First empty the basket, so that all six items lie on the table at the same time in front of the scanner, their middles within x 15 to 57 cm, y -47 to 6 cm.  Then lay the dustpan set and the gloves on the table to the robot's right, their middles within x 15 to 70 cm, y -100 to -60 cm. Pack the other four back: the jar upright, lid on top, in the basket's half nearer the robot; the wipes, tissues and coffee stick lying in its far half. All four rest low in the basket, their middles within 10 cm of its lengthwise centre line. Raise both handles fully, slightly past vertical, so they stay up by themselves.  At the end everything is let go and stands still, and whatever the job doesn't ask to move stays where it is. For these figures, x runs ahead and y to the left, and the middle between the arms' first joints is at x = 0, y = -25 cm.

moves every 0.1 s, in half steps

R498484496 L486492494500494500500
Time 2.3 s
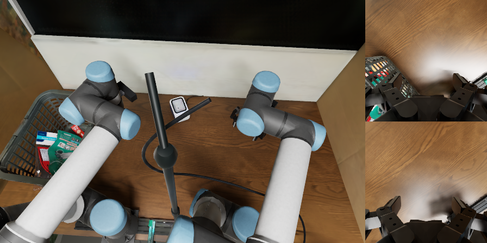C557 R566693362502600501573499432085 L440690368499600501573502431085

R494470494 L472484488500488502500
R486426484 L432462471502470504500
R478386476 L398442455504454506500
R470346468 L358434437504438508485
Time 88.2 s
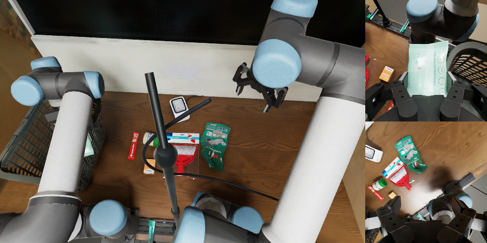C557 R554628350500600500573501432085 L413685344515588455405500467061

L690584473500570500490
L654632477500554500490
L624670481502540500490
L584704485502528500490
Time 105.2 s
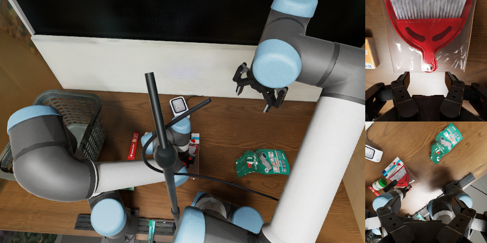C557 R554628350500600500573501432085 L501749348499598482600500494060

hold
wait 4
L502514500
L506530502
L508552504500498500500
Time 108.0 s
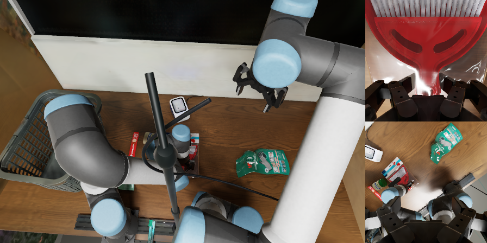C557 R554628350500600500573501432085 L502766349499598482600500497035

L502498500500500500465
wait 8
L500482500
L500462500
L500414500
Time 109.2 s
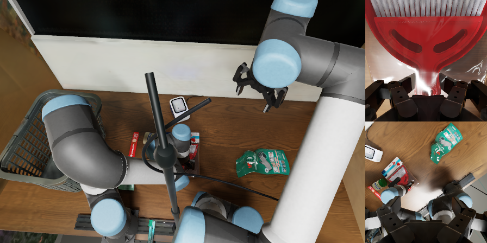C557 R554628350500600500573501432085 L502764349499598482600500497035

L500370500
L508350500500502500490
L518344498500506500490
L560354498500522500490
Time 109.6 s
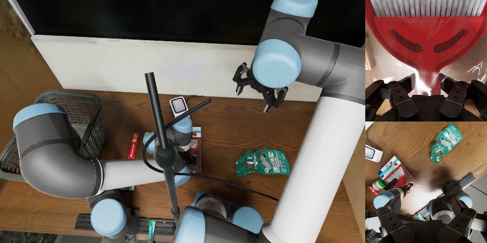C557 R554628350500600500573501432085 L503748349499598482600500496034

L598364497500540500490
L632388519500548500490
L654408541500554500490
L667434575500562500490
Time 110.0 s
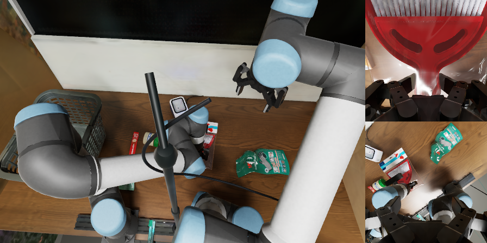C557 R554628350500600500573501432085 L517733350496598483598500478034

L673454601500572500490
L677474627500576502490
L679486645500578502490
L679496659500578502490
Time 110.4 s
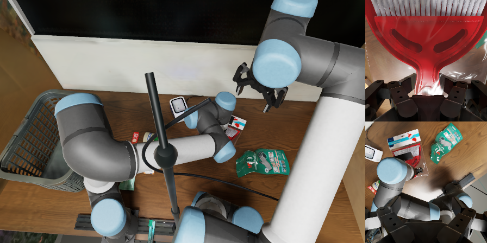C557 R554628350500600500573501432085 L539728364491598485587500450034

L677502667500576502490
L675508673500576500490
L675512675500576500490
L663524667500576500490
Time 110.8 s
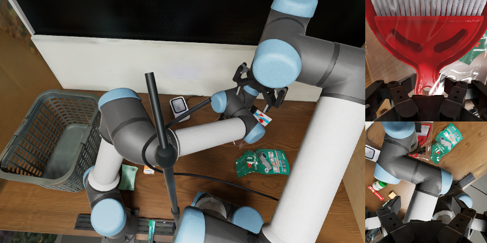C557 R554628350500600500573501432085 L561728384487598488566500425034

L653534657500578502490
L633556639500570502490
L617576623500560502490
L585620593500552502490
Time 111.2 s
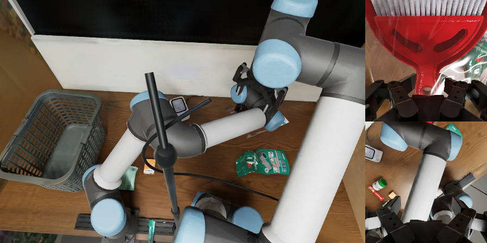C557 R554628350500600500573501432085 L578733401484598493541500409034

L559660568500548502490
L534670544500540502490
L516666526500534502490
L506640514500524500490
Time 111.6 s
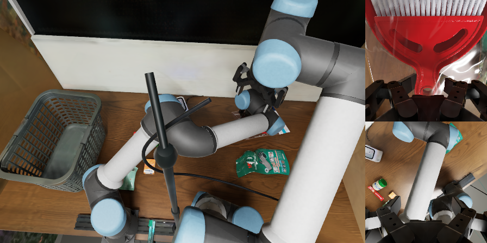C557 R554628350500600500573501432085 L584750407483598496525500403034

L498614508500516500490
L496590504500510502490
L496574502
L496554500
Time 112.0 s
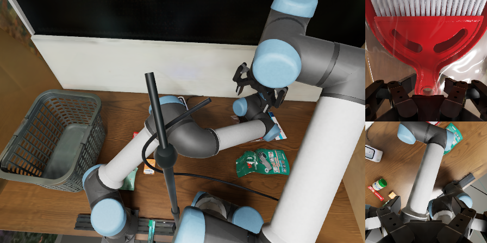C557 R554628350500600500573501432085 L585761408483598497520500402034

L496538500
L496526498500500502524
L494520498500500502524
L494516498500500502524
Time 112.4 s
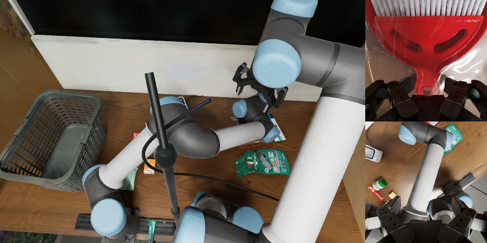C557 R554628350500600500573501432085 L585764408483598497520501402038

L494514500498500502524
L496512500498500500517
L496508500
L498504500
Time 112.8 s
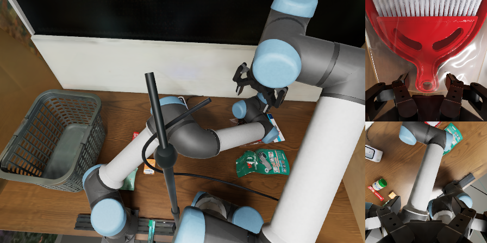C557 R554628350500600500573501432085 L584765407482598497519500402058

hold
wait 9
L502480500
L502462500
L488442502502502504500
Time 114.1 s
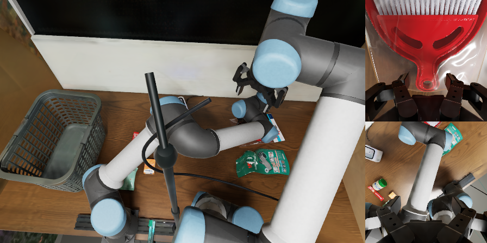C557 R554628350500600500573501432085 L584764407482598496520500402058

L476426502502504506500
L430414505500508512500
L390408507498512518500
L344412499496514524500
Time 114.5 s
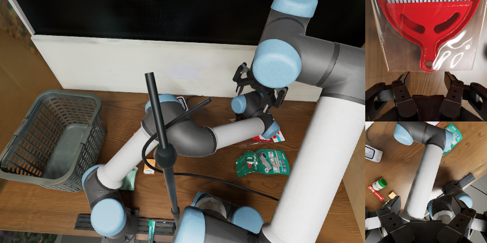C557 R554628350500600500573501432085 L577755408478597497517500401058

L310420493496514526500
L288436480496518534527
L274448468498520540527
L268462456500522544527
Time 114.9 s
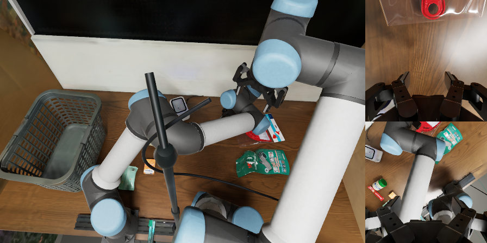C557 R554628350500600500573501432085 L553747406465594497510501400066

L266474448500524546526
L264482442500524546512
L264488440500524544500
L266492438500524544500
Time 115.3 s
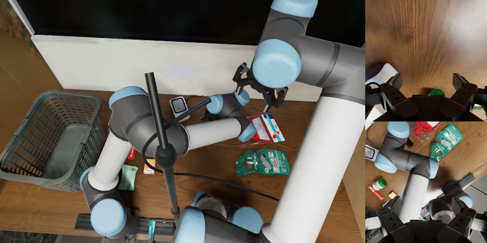C557 R554628350500600500573501432085 L525744399448585502500502400085

L265494436500524544500
L282496440502524544500
L298498444502524544500
L334500453502520538500
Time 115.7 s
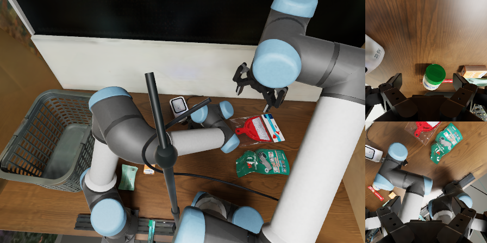C557 R554628350500600500573501432085 L499744392434574508490501401085

L366502463500518532500
L384510467502516530500
L392520469502516528500
L420530477504516526500
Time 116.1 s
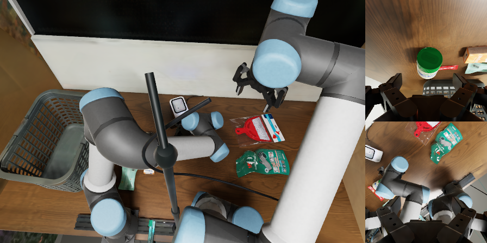C557 R554628350500600500573501432085 L483745388425565513483500401085

L444536484504516526500
L468530490504512520500
L484522496502508514500
L494514498502506508500
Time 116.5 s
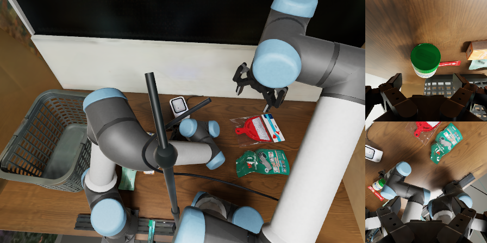C557 R554628350500600500573501432085 L478749387421558518478500402085

L498508498
L500504498
hold
hold
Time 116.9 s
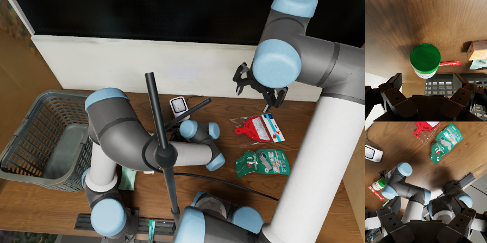C557 R554628350500600500573501432085 L478749387420557519477500403085

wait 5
L492510504
L484520508
L468538512
L454552518
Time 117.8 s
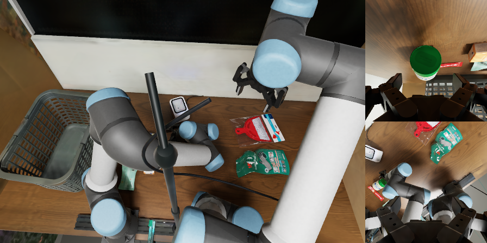C557 R554628350500600500573501432085 L477752387420557519477500403085

L446554518
L444554518
L442548516
L442544514
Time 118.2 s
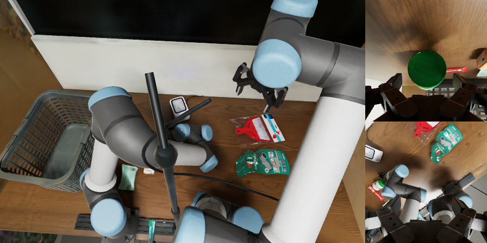C557 R554628350500600500573501432085 L470758389420557519477500403085

L448538512
L454532510
L466522508
L478514506
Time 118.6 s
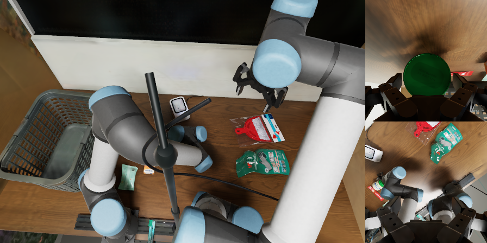C557 R554628350500600500573501432085 L465762391420557519477500403085

L486508504500498500460
L492504502500498500460
L494502502500498500460
L496500500
